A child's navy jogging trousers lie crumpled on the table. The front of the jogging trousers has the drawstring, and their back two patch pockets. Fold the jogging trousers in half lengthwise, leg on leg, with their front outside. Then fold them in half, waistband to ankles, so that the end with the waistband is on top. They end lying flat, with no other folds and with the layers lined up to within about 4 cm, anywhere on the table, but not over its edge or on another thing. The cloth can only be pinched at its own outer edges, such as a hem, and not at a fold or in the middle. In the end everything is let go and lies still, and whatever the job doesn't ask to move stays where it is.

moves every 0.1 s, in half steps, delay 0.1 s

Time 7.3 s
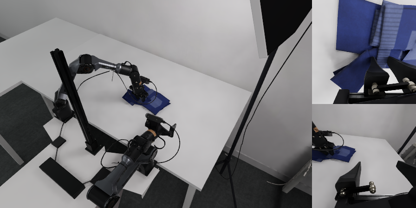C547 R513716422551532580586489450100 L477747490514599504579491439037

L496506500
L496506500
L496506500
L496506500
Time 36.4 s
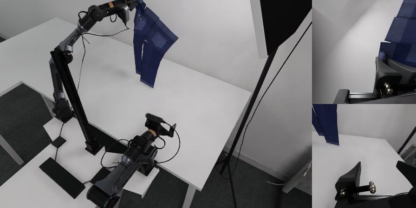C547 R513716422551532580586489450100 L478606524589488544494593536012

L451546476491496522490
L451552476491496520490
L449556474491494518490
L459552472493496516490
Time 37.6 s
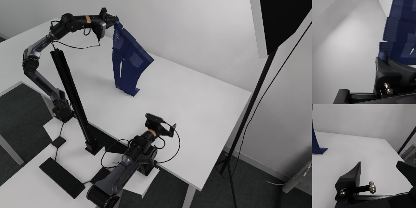C547 R513716422551532580586489450100 L449627510584518551467592522012

L453548472491496514490
L449550474491494514490
L447554473491494516490
L451550476491494514490
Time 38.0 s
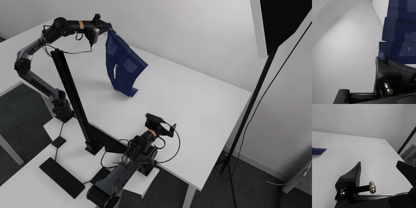C547 R513716422551532580586489450100 L441632506581525553461591517012

L449552476491494516490
L447556475489494517490
L453552478491494514490
L451556480489492515490
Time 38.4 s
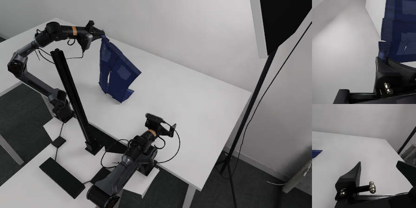C547 R513716422551532580586489450100 L431641500577534553454588511012

L449562478489492515490
L453558482489492515490
L453562484485496517490
L451566482479502519490
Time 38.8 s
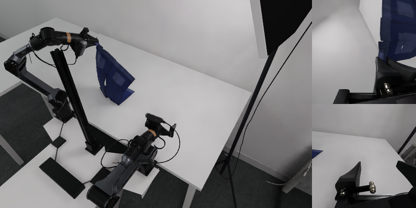C547 R513716422551532580586489450100 L422649496574542553449586504012

L459564482477506519490
L463572476475508521490
L465572476477508519490
L471570475477506519490
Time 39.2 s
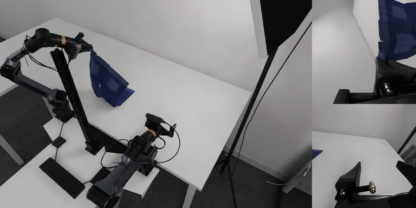C547 R513716422551532580586489450100 L413658494570553547443582494012

L485548481485506513490
L491540482489506511490
L489538487491504510490
L489538489492504508490
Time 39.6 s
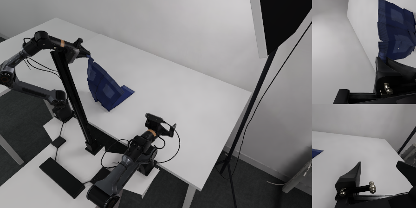C547 R513716422551532580586489450100 L409665492568560542438578489012

L491536488492504508490
L493530488494504508490
L496526490494504506490
L496524492494502506490
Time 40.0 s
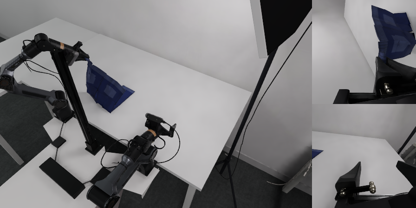C547 R513716422551532580586489450100 L407669491566563541436576487012

L496526490494502506490
L498524490492502506490
L498520492494502506490
L500516494496502504490
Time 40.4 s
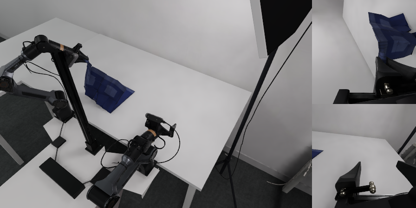C547 R513716422551532580586489450100 L406672491565564540435575486012

L502512494496504504490
L502510494496504504490
L504508494496504504490
L504508494496504504490
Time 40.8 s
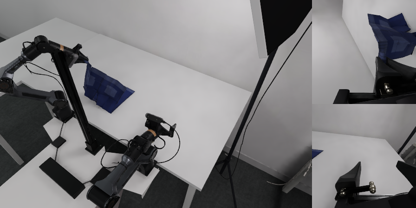C547 R513716422551532580586489450100 L406672490565565540435574485012

L502508496
L502508498
L502506500
L502504502
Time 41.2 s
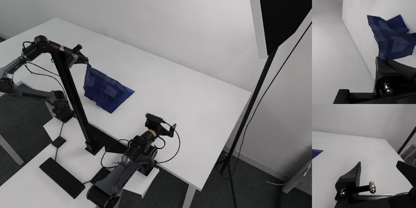C547 R513716422551532580586489450100 L406673490565566538434574486012

hold
hold
hold
hold
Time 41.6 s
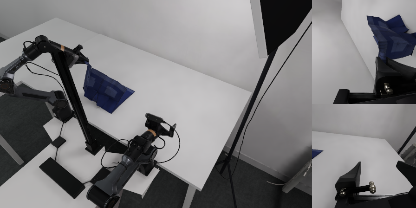C547 R513716422551532580586489450100 L406673490564567537433573485012

hold
L502528490490498504490
L501556480482498507490
L501574476479496511490
L499580474481494513490
L499578474481494513490
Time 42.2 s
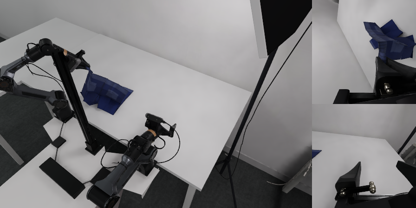C547 R513716422551532580586489450100 L407681487562572531431569479012

L499572478483492511490
L501570474483488511490
L505572470483484513490
L507568474485482513490
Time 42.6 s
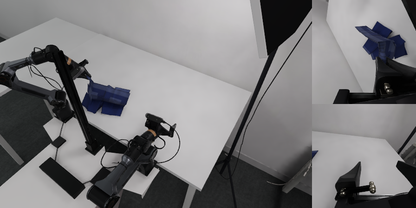C547 R513716422551532580586489450100 L407695480554581523425558468012

L507570476485476517490
L507574472483474519490
L505558480489478515490
L505560478491474516490
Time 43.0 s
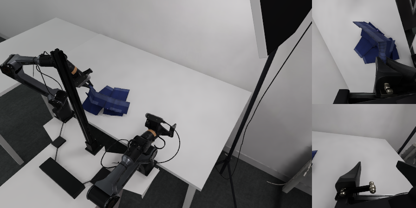C547 R513716422551532580586489450100 L407706476543588520424548455012

L509564474491470518490
L507548482493476512490
L509552482494474510490
L511560475492472510490
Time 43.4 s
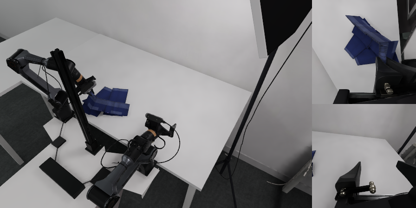C547 R513716422551532580586489450100 L407716471528594520428534440012

L511552479494476508490
L509556480492476506490
L509560478490476504490
L509562476488476503490
